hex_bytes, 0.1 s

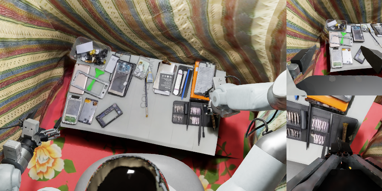R 272 1306 231, 0 100 1, 99 0 14, 3. L -355 1122 195, 23 59 78, 96 -1 -28, 92. Camera 1369, -1 97 23, 100 1 0

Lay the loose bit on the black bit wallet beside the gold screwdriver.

7FD7FC812800800800FFF800800800800800800000
